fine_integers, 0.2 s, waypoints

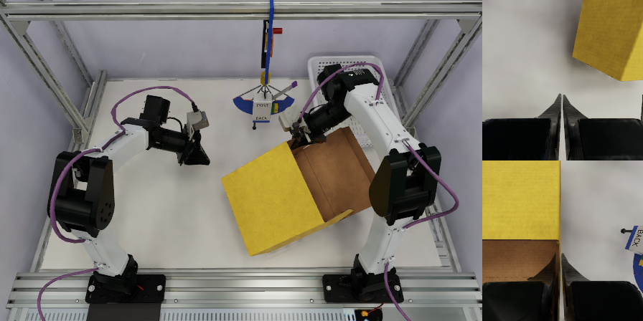R 328 -130 203, -16 71 -69, 92 35 15, 2. L 333 105 124, 7 -86 -50, -92 -25 31, 0. Camera -167 1 954, 51 1 -86, 0 -100 -1
32777,-12992,20258,-13268,-20722,-7482,236,33269,10530,12415,18503,-11723,7610,0

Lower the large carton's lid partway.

29513,-10780,25992,-11988,-23485,-6814,0,33269,10530,12415,18505,-11716,7622,0
